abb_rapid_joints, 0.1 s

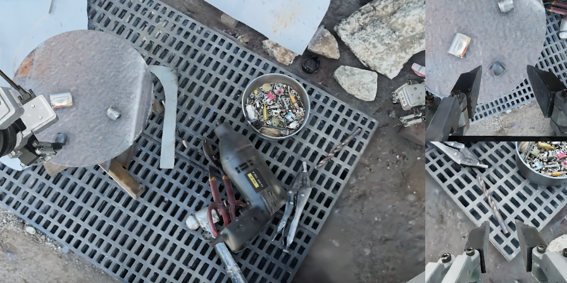R joints -71 36 14 88 1 2 -57, 348 -282 129, 19 57 -80, 98 -20 8, 29. L joints 122 38 -64 -76 -54 2 56, 555 307 395, 14 -39 -91, -99 -10 -11, 46. Camera 167 228 1373, 24 -14 -96, -50 -87 0
T_ROB_R: MoveAbsJ [-70.7,35.8,14.3,87.9,1.4,1.5,-56.8], vmax, fine, tool0;
T_ROB_R: g_MoveTo 29.0;
T_ROB_L: MoveAbsJ [122.2,38.2,-63.8,-76.3,-53.8,1.5,55.7], vmax, fine, tool0;
T_ROB_L: g_MoveTo 46.5;

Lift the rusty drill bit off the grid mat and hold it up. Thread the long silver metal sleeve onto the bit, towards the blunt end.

T_ROB_R: MoveAbsJ [-63.9,38.5,9.4,83.0,-2.9,4.1,-60.5], vmax, fine, tool0;
T_ROB_R: g_MoveTo 27.8;
T_ROB_L: MoveAbsJ [126.5,44.6,-65.2,-68.5,-54.1,-2.0,59.3], vmax, fine, tool0;
